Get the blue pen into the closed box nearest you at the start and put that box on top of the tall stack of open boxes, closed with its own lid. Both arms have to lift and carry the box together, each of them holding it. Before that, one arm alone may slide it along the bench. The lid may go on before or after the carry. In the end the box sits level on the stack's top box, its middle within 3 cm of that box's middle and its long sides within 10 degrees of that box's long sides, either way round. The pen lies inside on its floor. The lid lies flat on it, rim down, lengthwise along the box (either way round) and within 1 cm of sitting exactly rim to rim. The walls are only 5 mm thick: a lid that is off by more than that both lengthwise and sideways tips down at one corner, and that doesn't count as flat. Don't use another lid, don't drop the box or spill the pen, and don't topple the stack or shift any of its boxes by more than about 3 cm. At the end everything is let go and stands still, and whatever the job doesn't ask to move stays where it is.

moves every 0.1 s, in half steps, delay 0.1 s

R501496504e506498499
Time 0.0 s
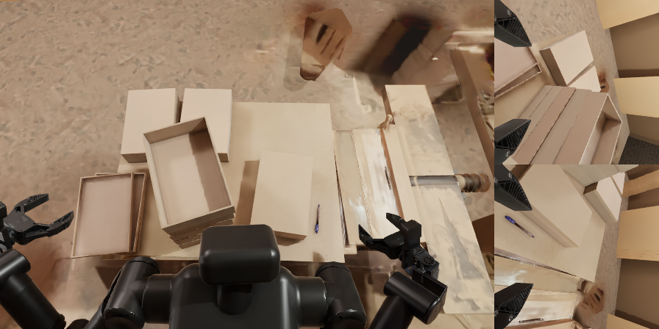C566 R604761317470559575593499537103e570738206 L358729321543557570586498449103e385728224

R500484516503496495500e521490497
R498470533509492490500e540480495
R493456548513488489500e561470496
R484446560513484489500e578460500
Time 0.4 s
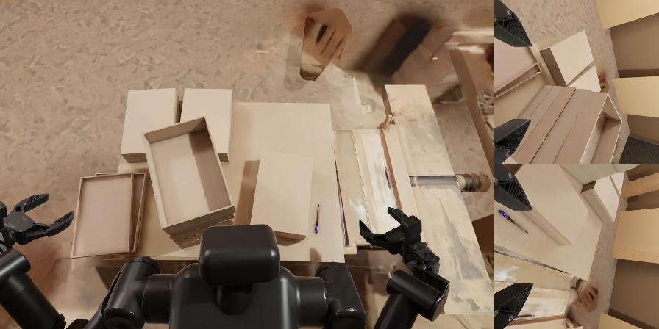C566 R604756323470557577591494540103e575736206 L358729321543557570586498449103e385728224

R473440570515482489500e591448505
R455436576517480490500e598438513
R437438576514480495500e600428522
R420442576510480500500e601422534
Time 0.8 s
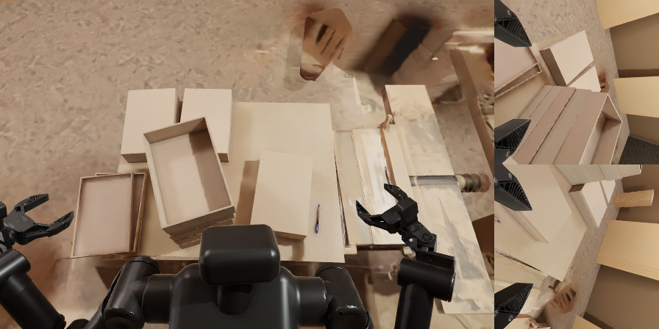C566 R595740341463547580585482550103e595723209 L358729321543557570586498449103e385728224

R407450571507480504500e596418547
R399462562504482507500e586416555
R397476554500486510500e575418565
R397490544495490513500e563424570
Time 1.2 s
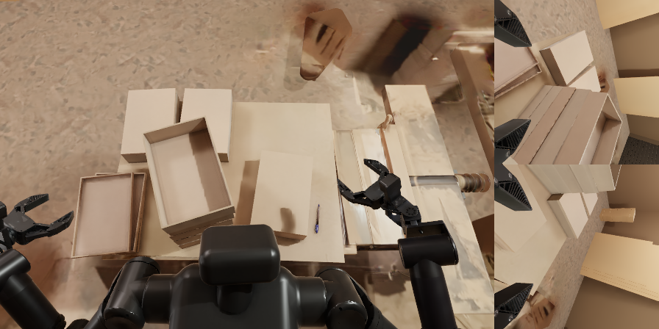C566 R578730354453541578580483557103e611709218 L358729321543557570586498449103e385728224

R403502537490494514500e550432574
R414514527487496513500e540440573
R426520519485498511500e529450569
R440524512486500507500e519460558
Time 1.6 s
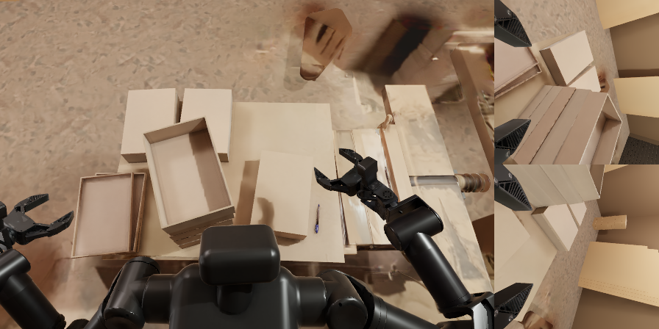C566 R559730361447540574580496560103e621696232 L358729321543557570586498449103e385728224

R455520506490500506500e512472544
R473514502493500504500e506484526
R490510500e502494511
R498504500
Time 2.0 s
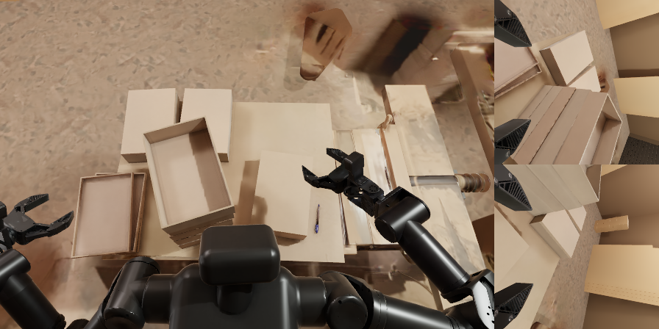C566 R551733363445542572580503560103e624690240 L358729321543557570586498449103e385728224

hold
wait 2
R498502501e501498504
R489508504495502503500e503490515
R476516507492504506500e505482530
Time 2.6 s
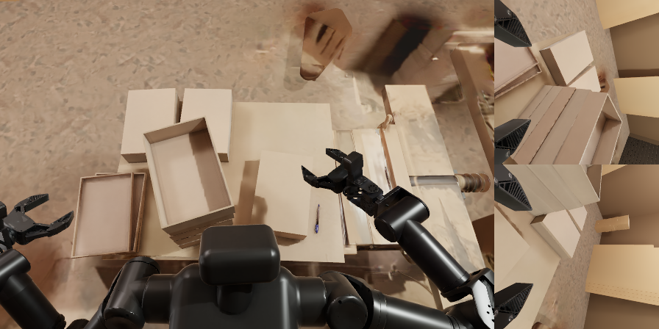C566 R550733363445543572581504559103e624690241 L358729321543557570586498449103e385728224

R463526508488508509500e506476545
R456542504479512509500e505474559
R449560498473514510500e501474572
R444578493467518509500e497478583
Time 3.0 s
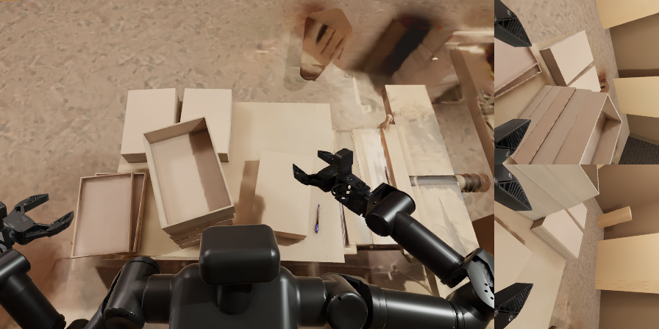C566 R544739365449547571585516551103e624685251 L358729321543557570586498449103e385728224

R445604479459522507500e488486594
R448620461454524504500e481496598
R454634442448524496500e472504600
R456642418445524491500e464516600
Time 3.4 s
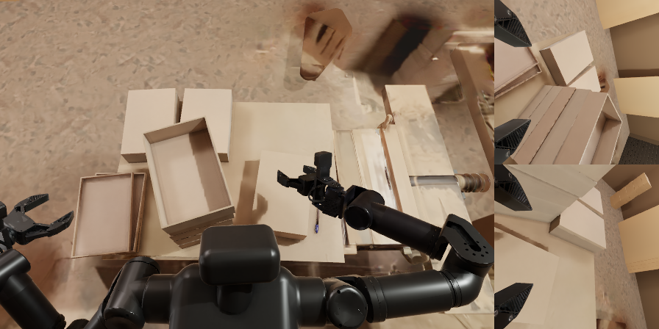C566 R533764358462570560592532522103e621684272 L358729321543557570586498449103e385728224

R461642394442524486500e457528595
R469638369441520480500e453536586
R476620359444514476500e449542576
R485600355446512475500e450544562
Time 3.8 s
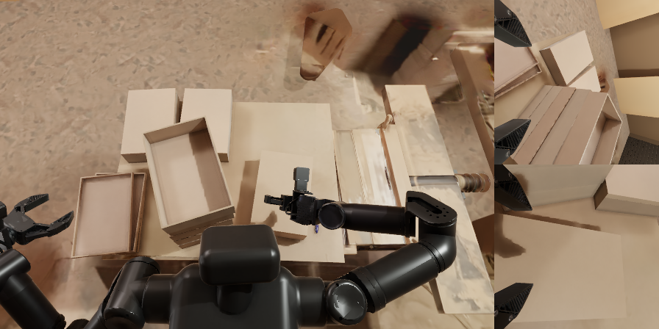C566 R529789338479592534597523496103e613688288 L358729321543557570586498449103e385728224

R491576364454508477500e453542551
R493552381461504481500e460536538
R499534407471502483500e469530526
R498518448484502490500e480520514
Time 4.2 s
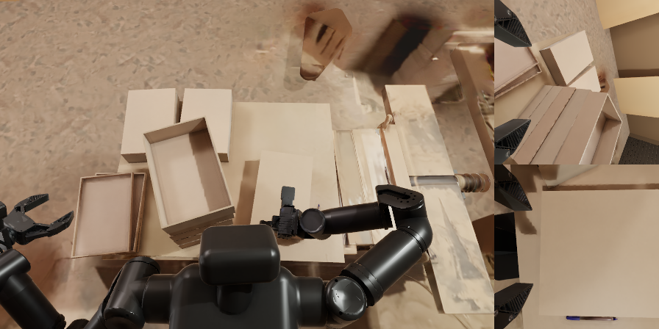C566 R528803309499600502599502486103e605696299 L358729321543557570586498449103e385728224

R496508481495500497500e492508506
hold
hold
hold
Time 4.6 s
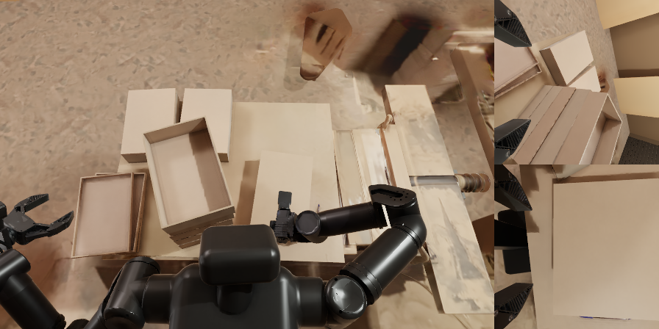C566 R528804307500600500599500486103e603698300 L358729321543557570586498449103e385728224

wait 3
R502512500
R502524500
R500530498
R500530498
R500530498
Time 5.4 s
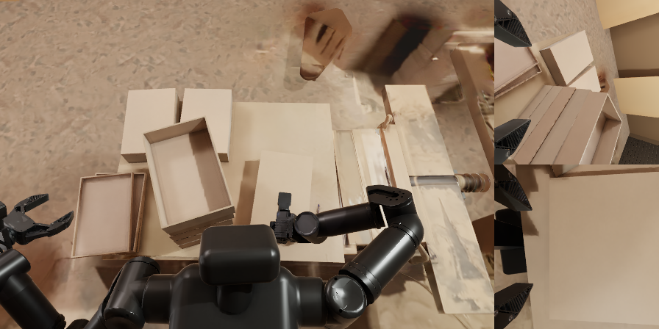C566 R528809307500600500599500486103e602700301 L358729321543557570586498449103e385728224

R500530498
R500530498
R500528500
R502520511
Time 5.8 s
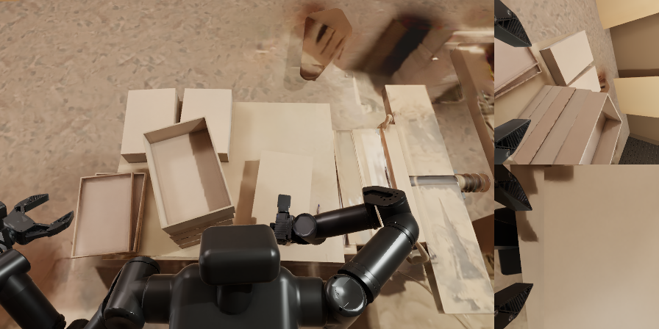C566 R528816307500600500599500486103e600702301 L358729321543557570586498449103e385728224

R503514521
R504510528
R502508527
R499502529
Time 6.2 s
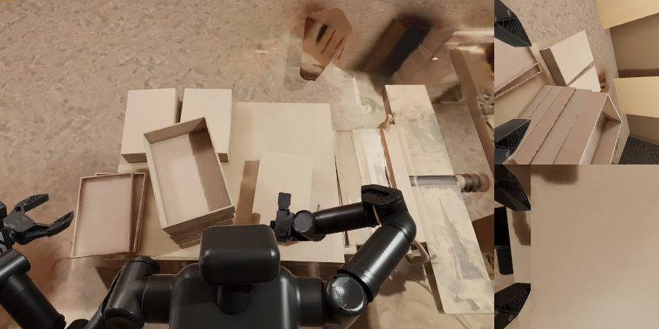C566 R529818310500600499599499486103e598703302 L358729321543557570586498449103e385728224

R501498531
R501496537
R501496537
R501498537
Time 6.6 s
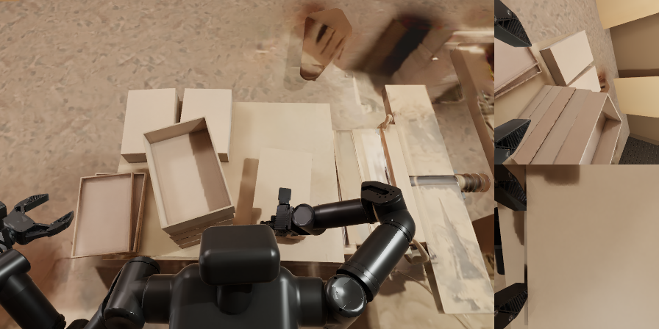C566 R530819315500600499599499486103e597702304 L358729321543557570586498449103e385728224

R501498537
R502496535
R502496535
R500496525
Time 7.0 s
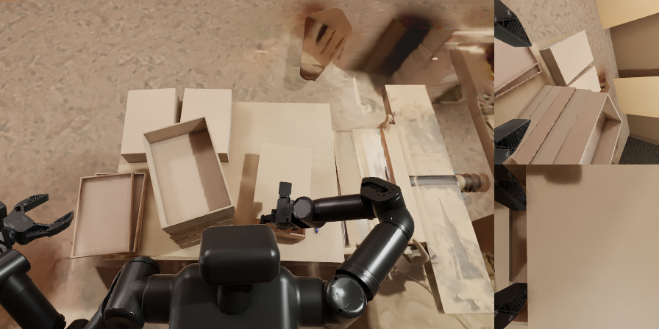C566 R531819322500600499599499486103e596700305 L358729321543557570586498449103e385728224

R499496522
R499496522
R499496529
R500496527
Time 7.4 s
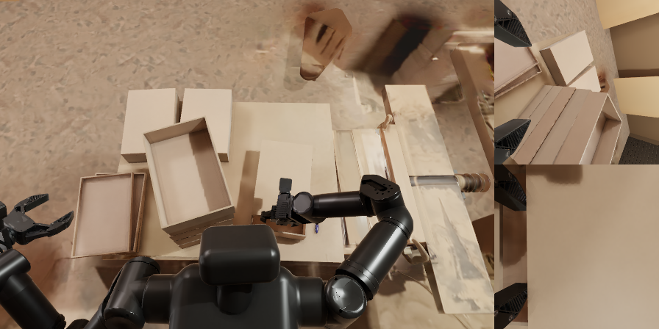C566 R531819325501600499599499486103e595700306 L358729321543557570586498449103e385728224

R499498522
R499498520
R500496516
R500496516
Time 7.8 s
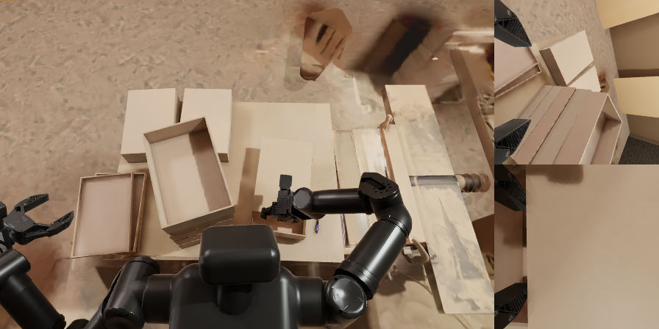C566 R532819329501600499599499486103e594699307 L358729321543557570586498449103e385728224

R498496516
R498496516
R498496516
R498496516
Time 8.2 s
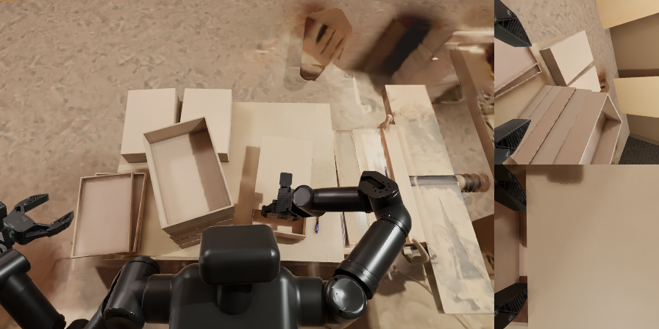C566 R532819330501600499599499486103e594699307 L358729321543557570586498449103e385728224

R498496516
R499496514
R499496514
R499498514
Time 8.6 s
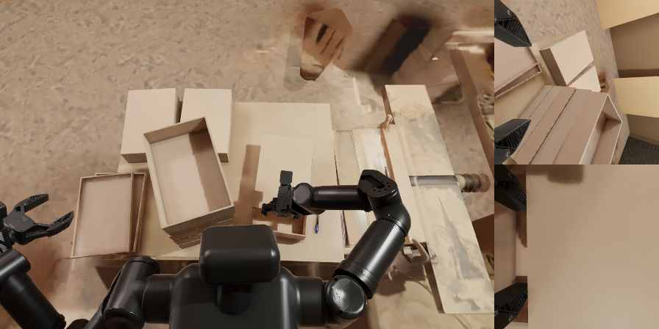C566 R532819332501600499599499486103e593699308 L358729321543557570586498449103e385728224

R499498514
R499496514
R497496514
R497496514
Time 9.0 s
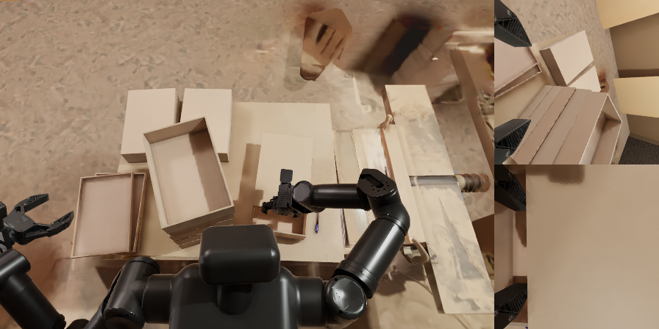C566 R532819334501600499599499486103e593699308 L358729321543557570586498449103e385728224

R498496510
R498496508
R497496505
R497496505
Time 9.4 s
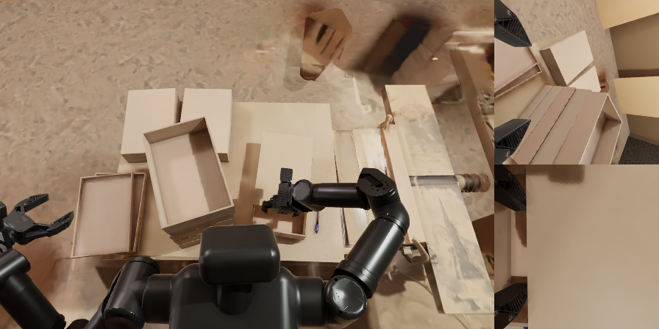C566 R532819335501600499599499486103e593699309 L358729321543557570586498449103e385728224

R497496503
R497498503
hold
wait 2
R510464484500502500484
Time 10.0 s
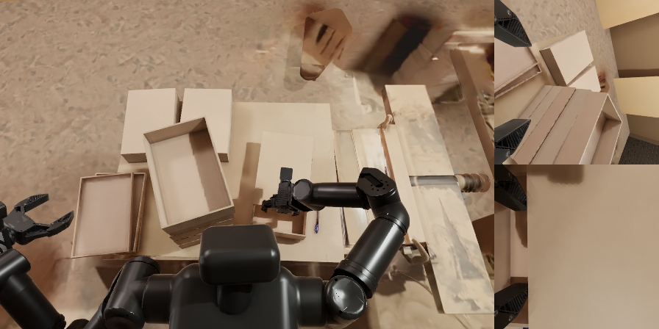C566 R532818336500600500599500486103e593698308 L358729321543557570586498449103e385728224

R520428466500502500484
R526442475502500500467
R525472491504500501474
R530488495504500499483
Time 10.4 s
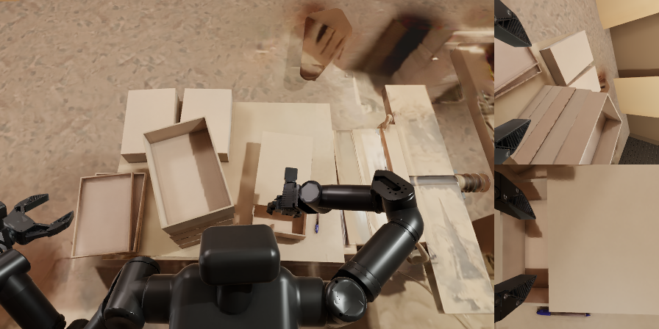C566 R535809332500600501599500485078e600693304 L358729321543557570586498449103e385728224

R530490493504500499494
R530488493504500499500
R529488492504500499500
R526490494504498499500
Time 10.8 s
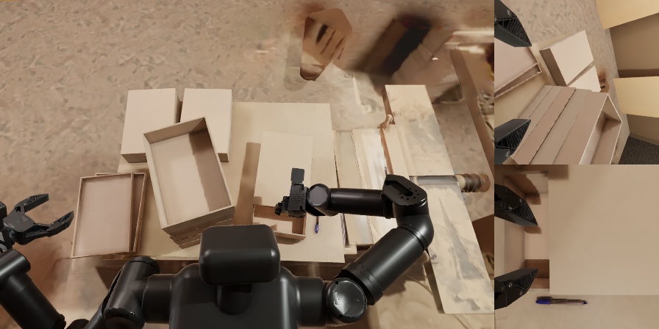C566 R542806331500600505599501486067e606691299 L358729321543557570586498449103e385728224

R528494494505498497486
R530496497507500497486
R531498497506500499489
R531498497506500499500
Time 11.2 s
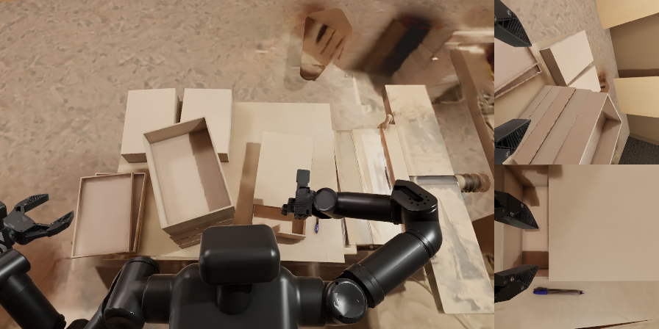C566 R546804331501600509599500487056e609689295 L358729321543557570586498449103e385728224

R531498497507500497500
R530498495506500499500
R530498497506500499500
R531498497507500497485
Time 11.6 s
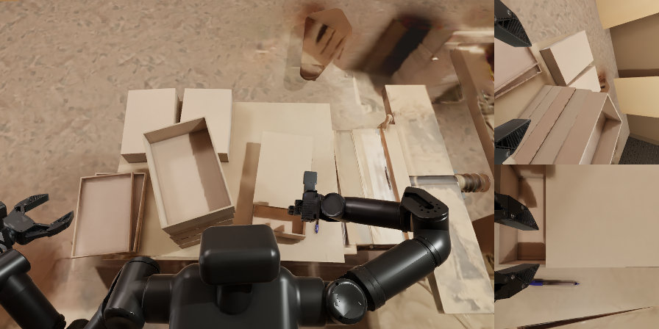C566 R553804332502599515599500487053e613689289 L358729321543557570586498449103e385728224

R530498497506500499485
R530500495504500499489
R531500497504500499500
R530498497506500499500
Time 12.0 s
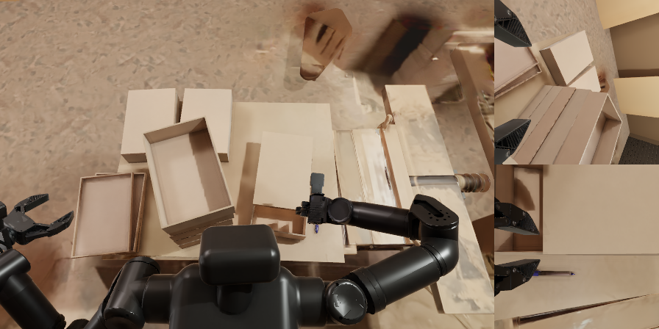C566 R559803332502598520599500488039e617688283 L358729321543557570586498449103e385728224

R530498497507500497500
R526498494504500499500
R517500496
R517500498504500499486
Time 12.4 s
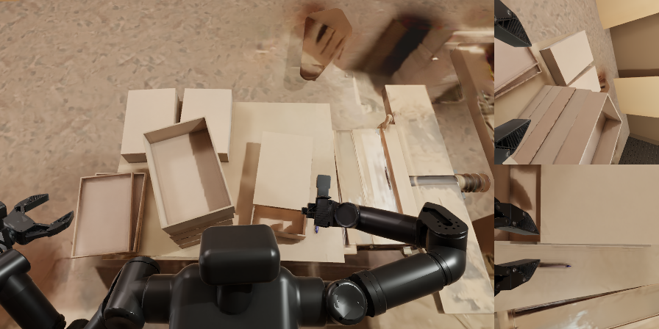C566 R564802332503597524599500488039e619687278 L358729321543557570586498449103e385728224

R519500498506500499486
R520500494502500500489
R517500496502500499500
R516498500
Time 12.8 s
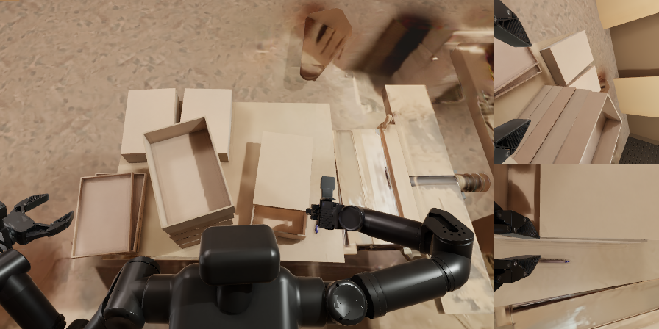C566 R567802333503596527599500488026e620687275 L358729321543557570586498449103e385728224

R514500495502500500500
R513500497
R512502495502500499500
R511500498
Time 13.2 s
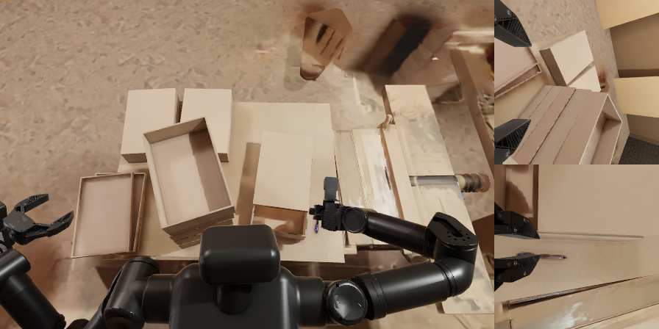C566 R570802333503596529599500489025e621687272 L358729321543557570586498449103e385728224

R510502494
R512502495502500500500
R511500496
R511500496
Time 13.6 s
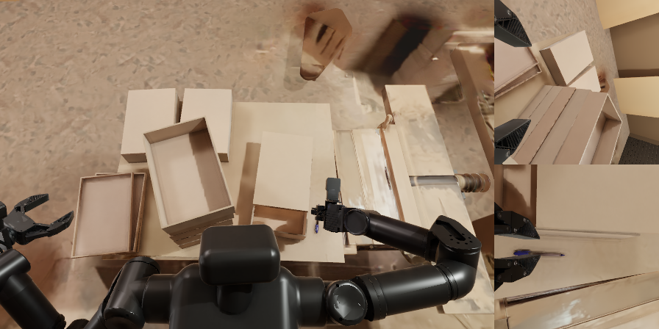C566 R572801333503595531599500489025e622687270 L358729321543557570586498449103e385728224

R509500498502500499500
R511500498
R510502494
R510502494502500500500
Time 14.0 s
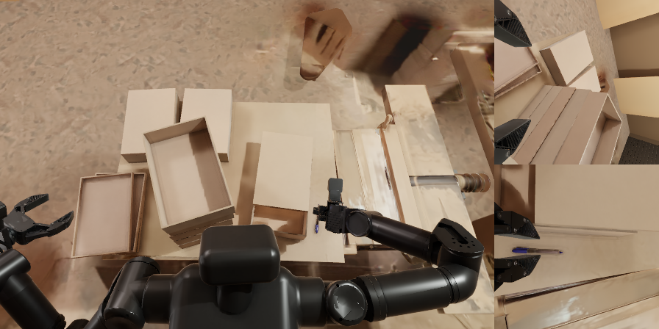C566 R573801333504594533599500489025e622687268 L358729321543557570586498449103e385728224

R511502496
R507502496
R503502497
R501502496
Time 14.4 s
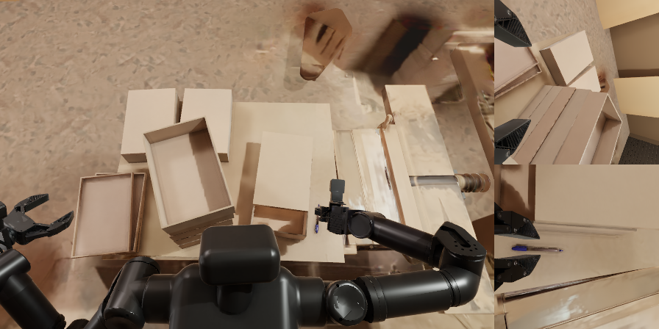C566 R575801333503594534599500489025e623687266 L358729321543557570586498449103e385728224

R501502496
R501502496
R501502496
R501502496
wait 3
R502512500
R502524500
R500532498500502498500
R500532498
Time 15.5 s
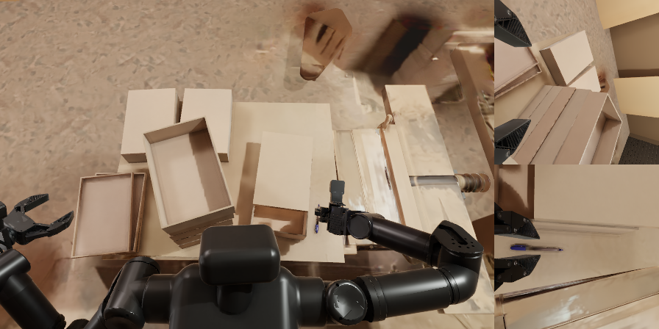C566 R575804333504594534599500488025e622687268 L358729321543557570586498449103e385728224

R501532496
R502532499
R500530498
R500530498498502500500
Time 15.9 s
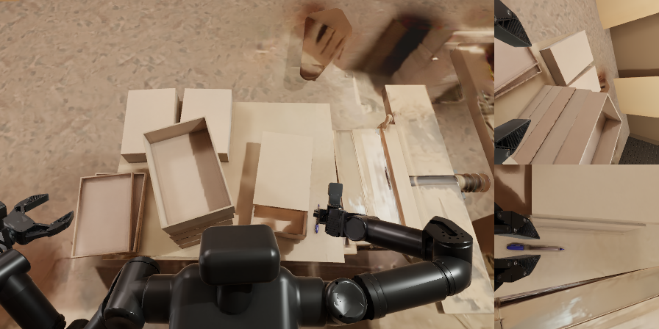C566 R575810333505594534599500487025e621689272 L358729321543557570586498449103e385728224

R500530500
R500532500
R502532499
R503532497500502502500
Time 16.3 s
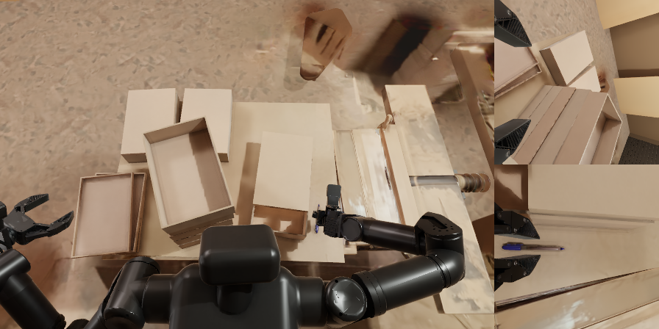C566 R576816334505594534599499487025e619692276 L358729321543557570586498449103e385728224

R500530498
R501528496
R499520498
R500518498
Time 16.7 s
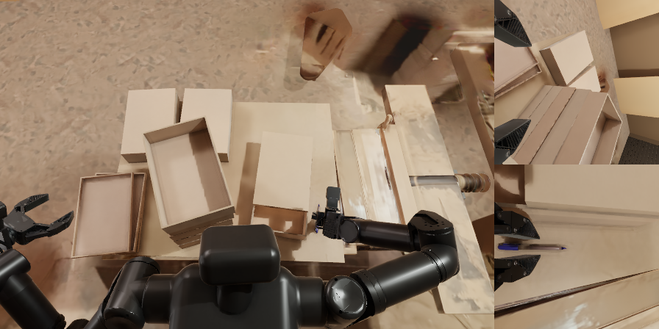C566 R576821334505594534599500486025e618694279 L358729321543557570586498449103e385728224

R500518500498502500500
R500518500
R500516502
R500516502
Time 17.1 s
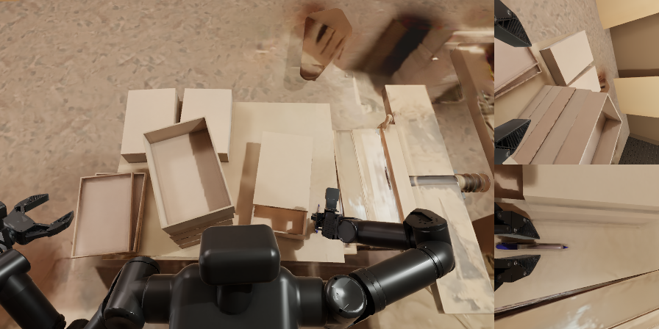C566 R576824333505594533599500485025e616696281 L358729321543557570586498449103e385728224

R500514500
R498512500
R500512502
R500510502
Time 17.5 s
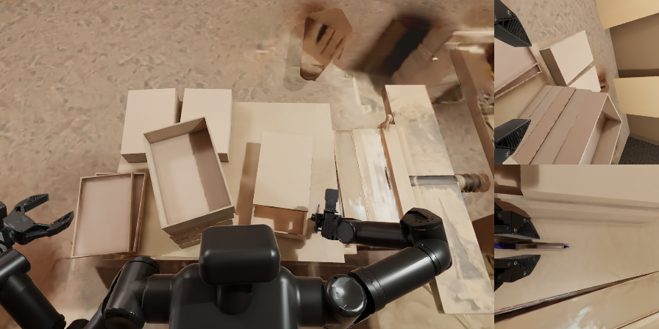C566 R576827333505594533599500485025e615697282 L358729321543557570586498449103e385728224

R500510502
R498510501500502500500
R498510501
R500508502
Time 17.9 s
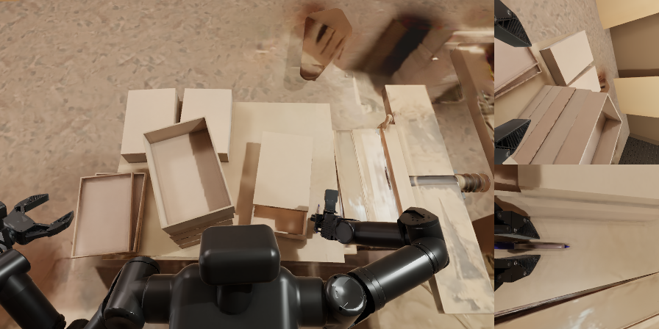C566 R576829333506594533599500484025e614699283 L358729321543557570586498449103e385728224

R500508502
R500508502
R498510501
R500510502
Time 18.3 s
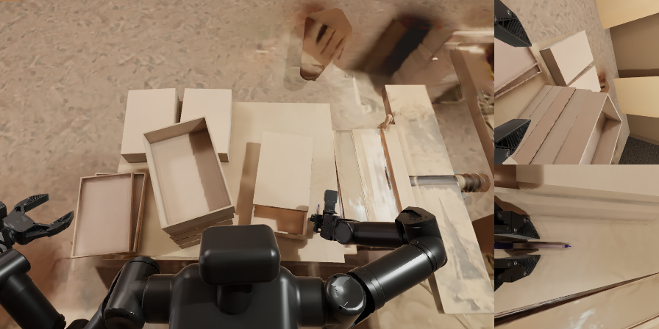C566 R577831333506594533599499484025e614699284 L358729321543557570586498449103e385728224

R498510501
R500506502
R498502501
hold
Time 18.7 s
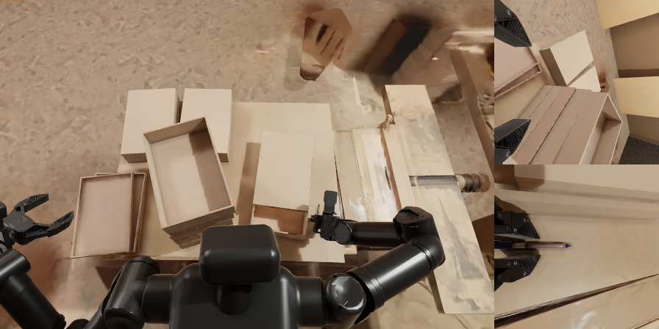C566 R577832333506594533599499484025e613700285 L358729321543557570586498449103e385728224

hold
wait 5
R500500502500502500475
R500500502500502500475
R500500500500500500484
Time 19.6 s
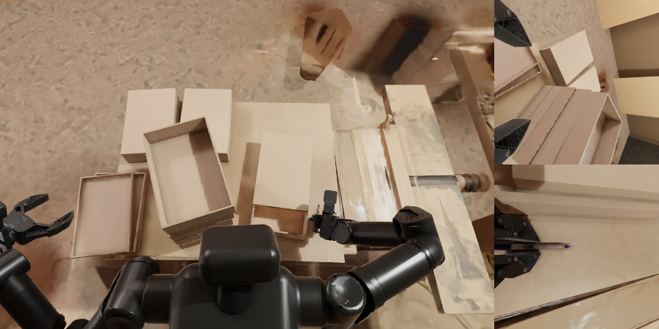C566 R576832334506594533599500484007e613700284 L358729321543557570586498449103e385728224

R502500499500500500493
R502500499500500500493
R502500499500500500493
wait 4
R500454500
R500410500
R497386512
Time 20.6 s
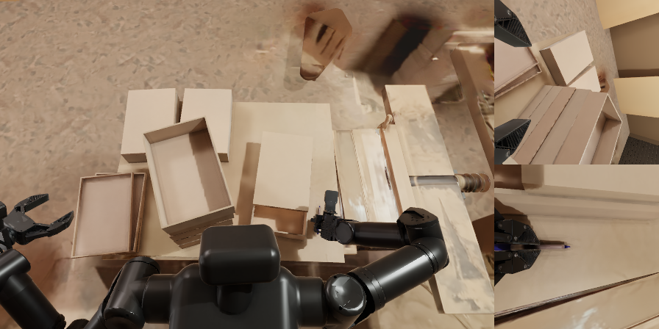C566 R577827332506595532599499484008e615697282 L358729321543557570586498449103e385728224

R495382513
R483398512504486501493
R473412512504474501493
R471444510504472501493
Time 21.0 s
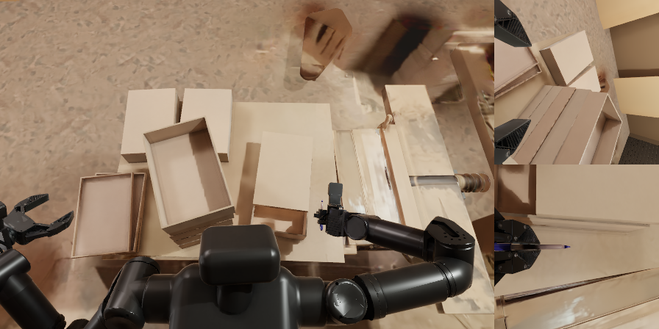C566 R575807332504595532600499491008e621688271 L358729321543557570586498449103e385728224

R473468512504474501493
R475482502502478500493
R475486502502476500493
R471490501500472500493
